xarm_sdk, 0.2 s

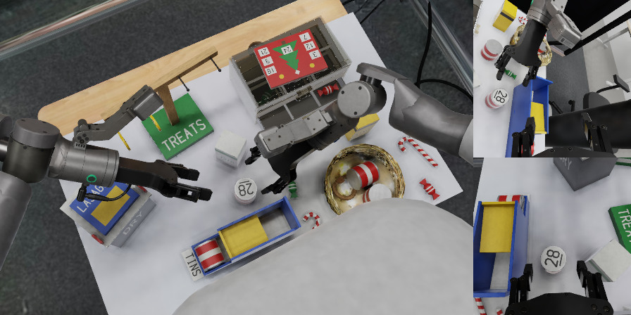R 294 -103 119, -2 73 -68, 100 2 0, 60. L 297 17 265, -44 -75 -50, -71 -5 71, 62. Camera 123 31 1012, 24 -12 -96, -44 -90 0
right.set_servo_cartesian([294.5, -102.6, 119.1, -179.8, -46.8, 91.0])
right.set_gripper_position(706)
left.set_servo_cartesian([297.0, 16.5, 264.8, 125.1, -30.4, -50.1])
left.set_gripper_position(731)

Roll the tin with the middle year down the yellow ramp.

right.set_servo_cartesian([295.5, -102.9, 106.4, -179.5, -46.8, 90.7])
right.set_gripper_position(689)
left.set_servo_cartesian([297.7, 17.0, 264.5, 125.3, -30.5, -50.1])
left.set_gripper_position(744)
